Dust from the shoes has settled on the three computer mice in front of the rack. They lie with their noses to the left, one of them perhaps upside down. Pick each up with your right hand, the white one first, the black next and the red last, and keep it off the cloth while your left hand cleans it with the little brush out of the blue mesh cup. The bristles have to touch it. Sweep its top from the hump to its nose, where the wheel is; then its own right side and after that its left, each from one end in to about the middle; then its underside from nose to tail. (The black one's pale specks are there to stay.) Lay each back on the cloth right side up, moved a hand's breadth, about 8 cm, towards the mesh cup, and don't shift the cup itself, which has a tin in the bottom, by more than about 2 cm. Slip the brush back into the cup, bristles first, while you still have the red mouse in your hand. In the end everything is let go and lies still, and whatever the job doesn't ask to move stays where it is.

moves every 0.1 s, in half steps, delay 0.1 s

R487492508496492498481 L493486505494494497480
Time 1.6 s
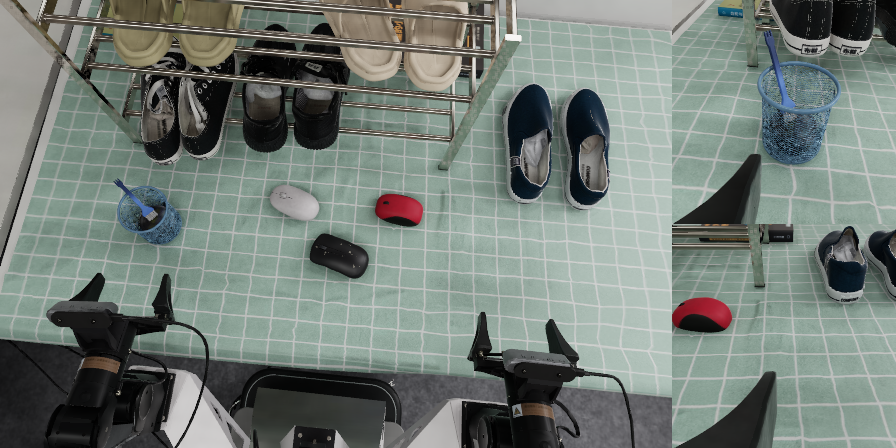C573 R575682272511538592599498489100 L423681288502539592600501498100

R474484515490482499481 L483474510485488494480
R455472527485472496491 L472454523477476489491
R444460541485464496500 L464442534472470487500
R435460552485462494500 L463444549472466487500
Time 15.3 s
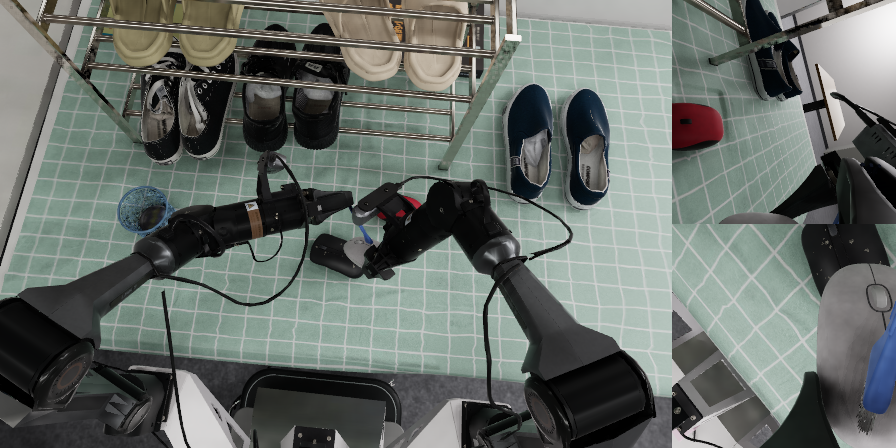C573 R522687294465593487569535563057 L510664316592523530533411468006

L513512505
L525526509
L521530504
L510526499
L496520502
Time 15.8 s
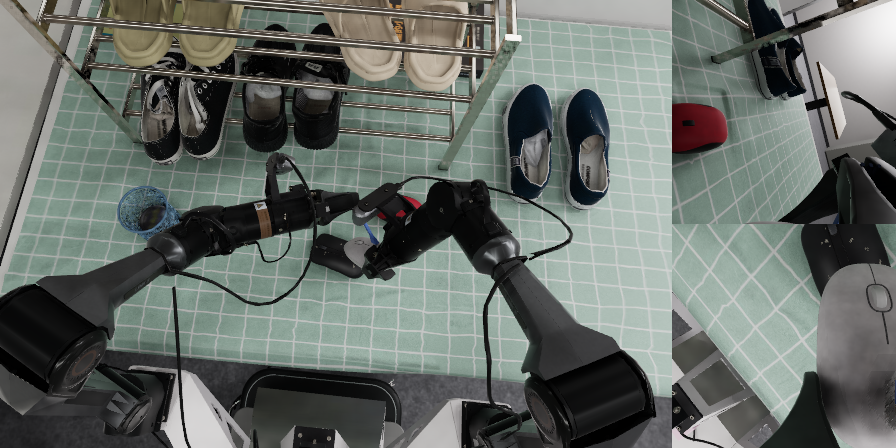C573 R522687294465593486569535563057 L513667317593523530533412467006

L485522508
L473530513
L466536518
L464540518
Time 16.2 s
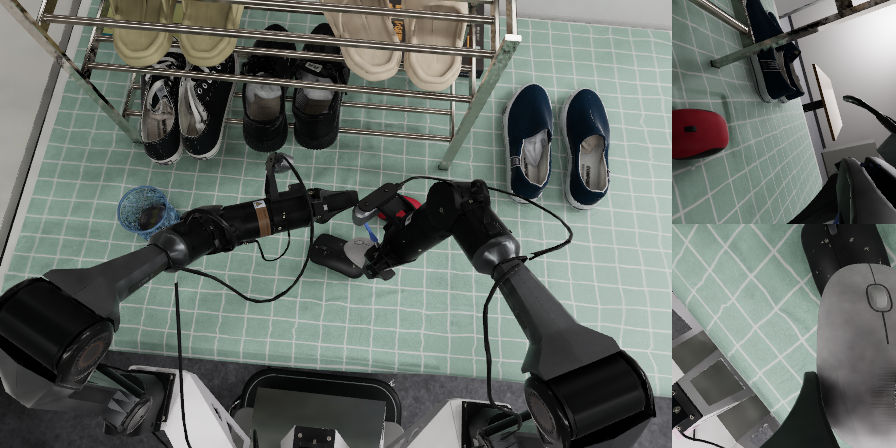C573 R522687294465593486569535563057 L511669318593521530531411466006

L463542514
L465544510498498504496
L467542510
L471538507
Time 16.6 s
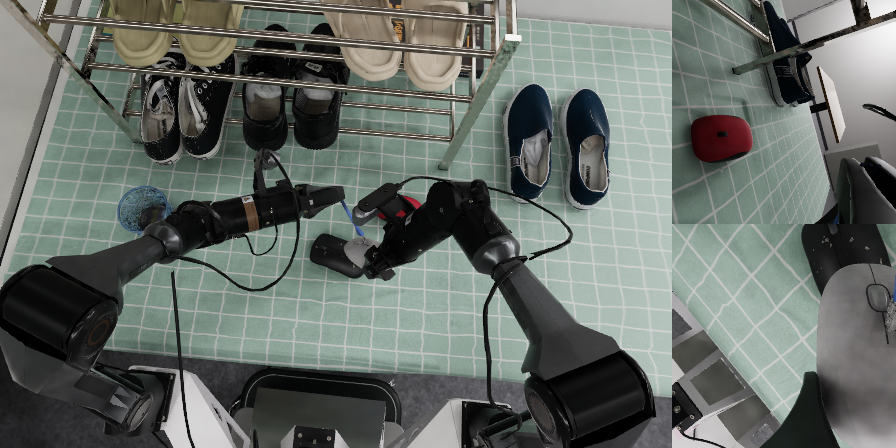C573 R522687294465593486569535563057 L505674322592522531532411467006

L476532505
L473518513
L469504526
R500500500517458506490 L447500514490488499496
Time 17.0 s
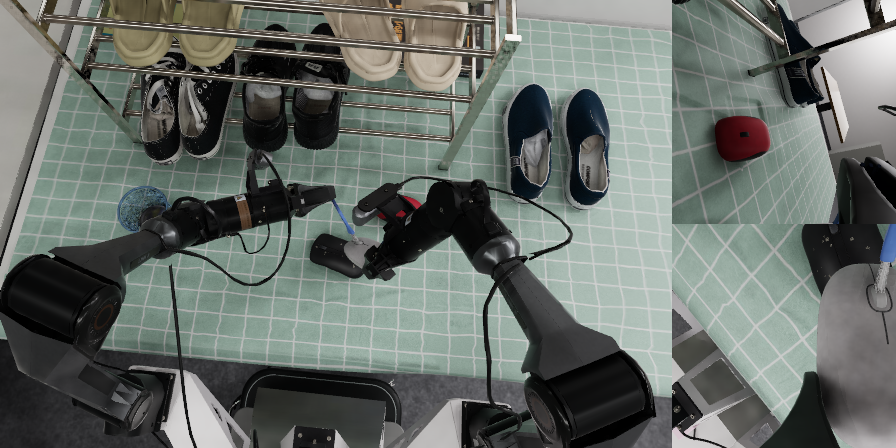C573 R522687294465593486569535563057 L502678324592523531533412466006

R500500500531416510490 L430500502481476496496
R500500500544386515490 L427508478475470493496
R500500500546378517490 L432510468473468491496
R502504496531414510490 L455504477481478492496
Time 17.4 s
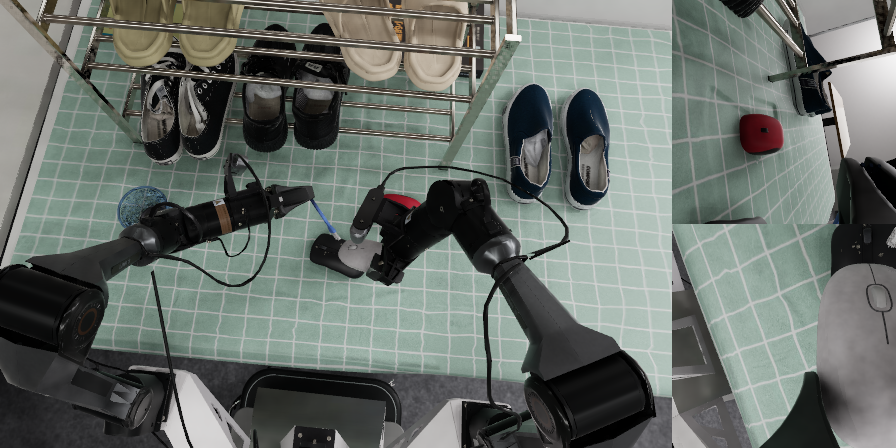C573 R522686295465593488533524591057 L493679323589526538535409479006

R504506496527424509490 L471504475481482490496
R503506494523430507490 L482506470481486490496
R503506494523428507490 L486508465479486488496
R503506494517442506490 L489506471483488490496
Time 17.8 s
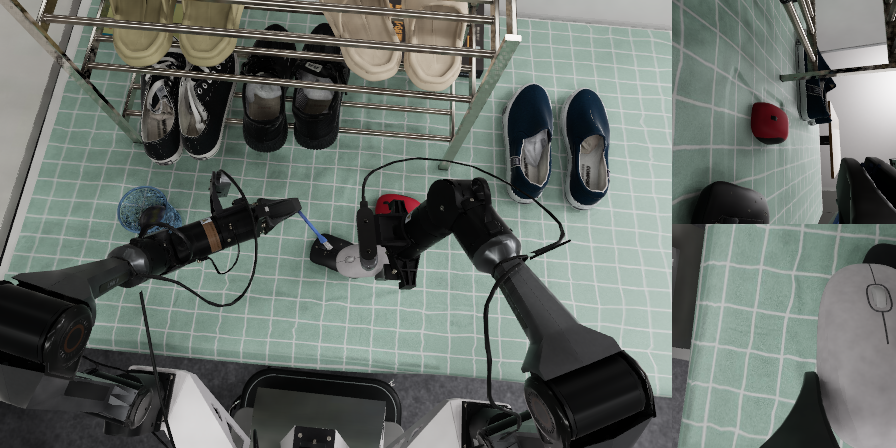C573 R522686296464593489483505598057 L488682318586527544533406494006

R503508494512454503490 L495502474487492491496
R505508493508464501490 L497500478489494493496
R505508491506468501490 L500498480489496495496
R505508491506470501490 L500498480489496495496
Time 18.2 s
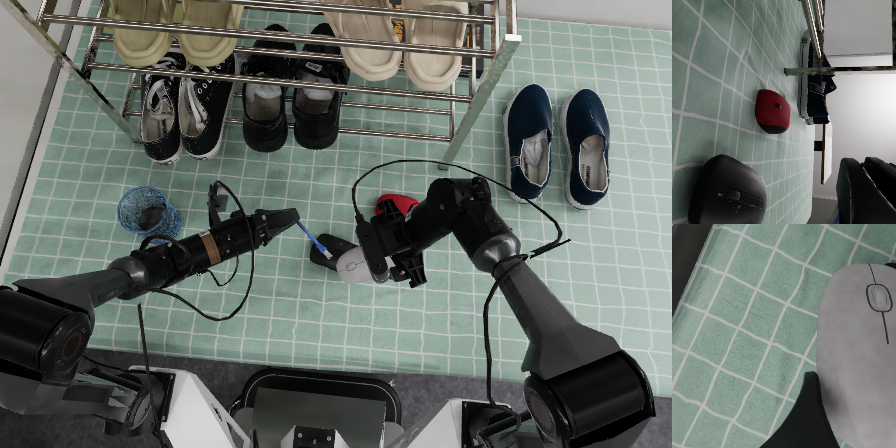C573 R522686296464592489464497593057 L487683315585527544531405500006

R505508491506472501490 L500500480489496495496
R505508491504472500490 L497504478489496495496
R505510491502478500490 L498504482492496497496
R505508491500486498490 L497500488496496496496
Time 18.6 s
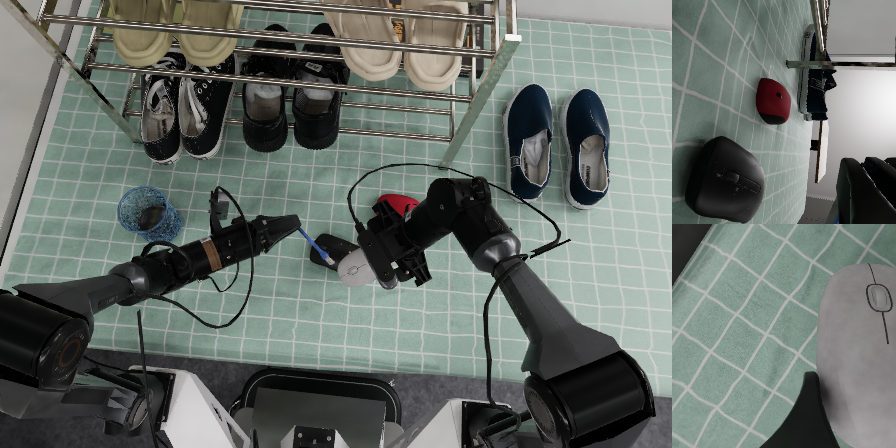C573 R522686296463592489451491587057 L488683312585528544529404505006

R505510491498492498490 L497496494
R505510491496496498490 L498494496
R505510491496496496490 L498496496
R505510491494498497490 L497496494
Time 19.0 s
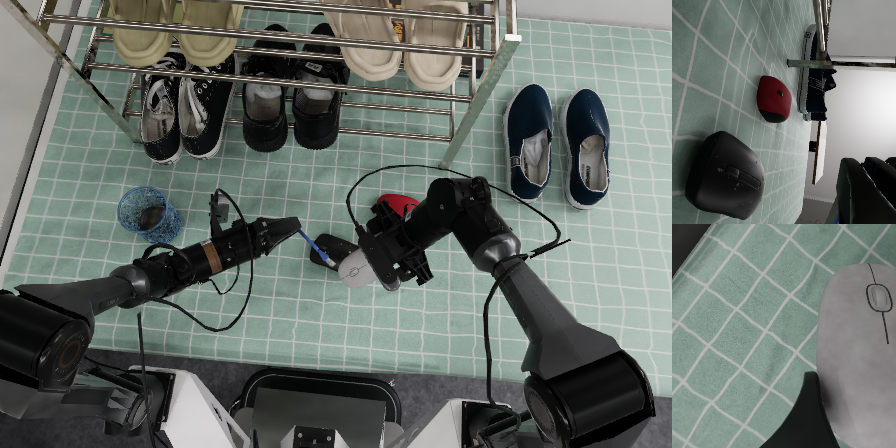C573 R522686296463592489448489585057 L488684312585528544528404506006

R503508492496498496490 L498496496
R503506494 L498496498
R502504496
R500502496
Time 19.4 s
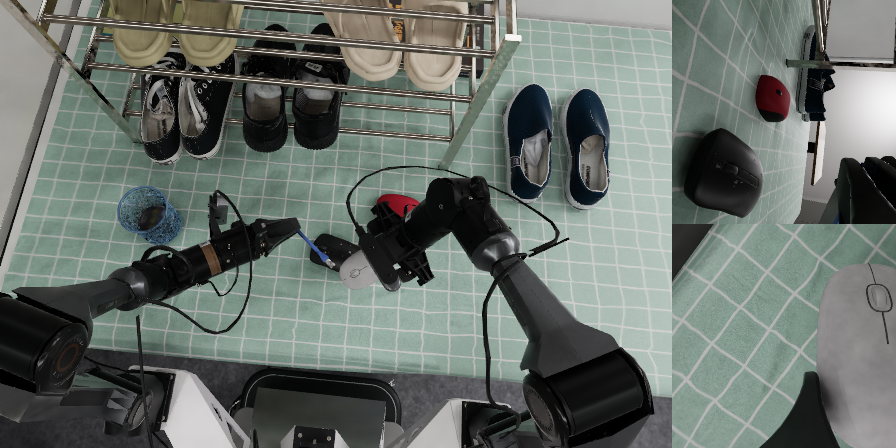C573 R523686296465593488447491585057 L488683311585527545528404506006

R500502496
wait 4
L512498497
L521498492
L525498489
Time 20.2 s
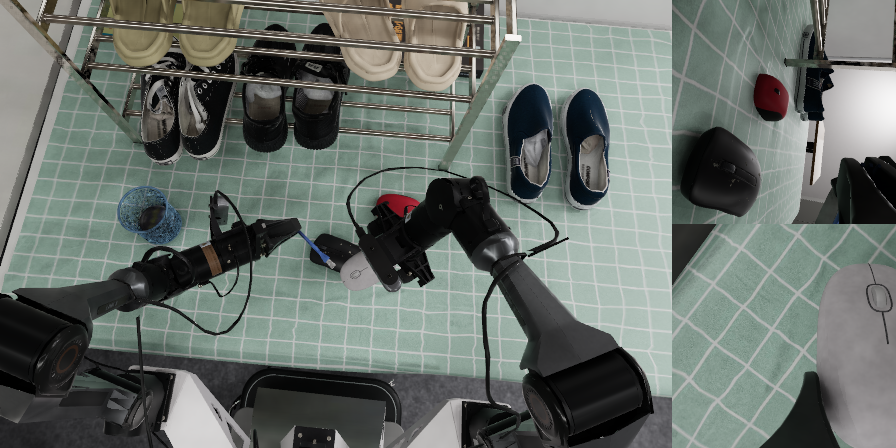C573 R523687296465593487447492585057 L489683311585527545527404506006

L523502491
L521502504
L519498512
R496498502 L527492521
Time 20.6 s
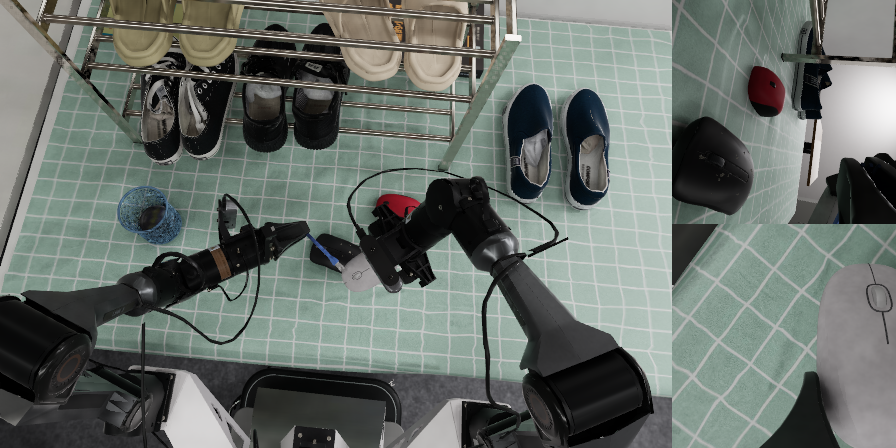C573 R523687295466593487447493584057 L492682310585527545526404507006

R496498502 L533490526
R494498503 L539492526
R496498504 L539498526
R496498504 L535504520
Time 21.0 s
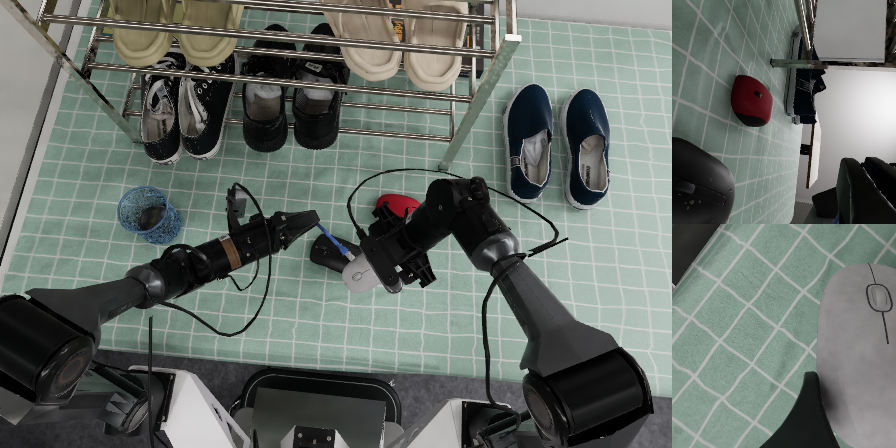C573 R523687295466593486447493584057 L497679314585525546526404505006

R496498504 L528508515
R498498504 L509508525
R498498504 L492508537
R500498502485536496490 L483518544498488504496
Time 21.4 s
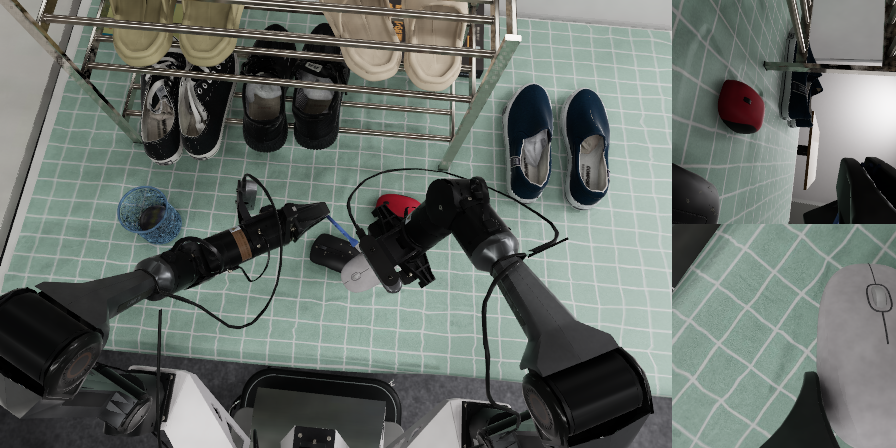C573 R523687295465593487447492585057 L500678318585525545525403506006

R500498502471570491490 L477530547498474504495
R502500500460598486490 L477534541500468504496
R502500498456608485490 L475538531501468506496
R502502498454612485490 L476536517501472508496
